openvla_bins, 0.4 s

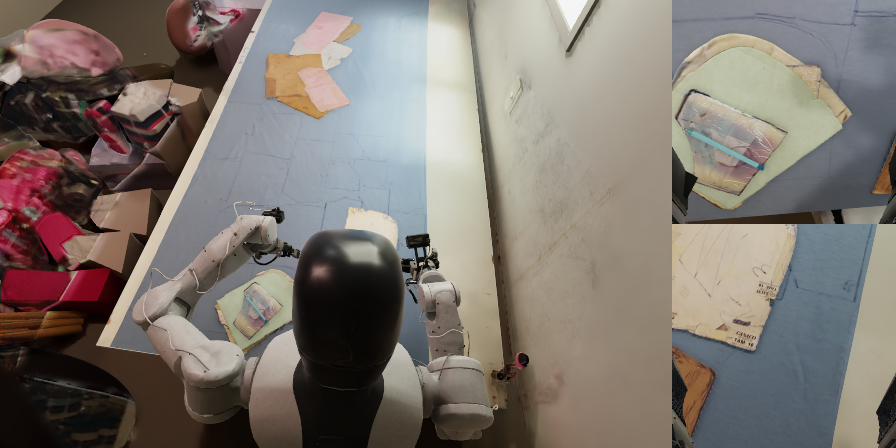R 263 104 1202, -8 -40 91, 99 -12 4, 120. L -190 102 1206, 13 35 93, 99 6 -16, 120. Camera 1241, 0 -54 -84

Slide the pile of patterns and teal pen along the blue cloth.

128 128 128 128 128 128 255 132 134 125 73 118 121 255
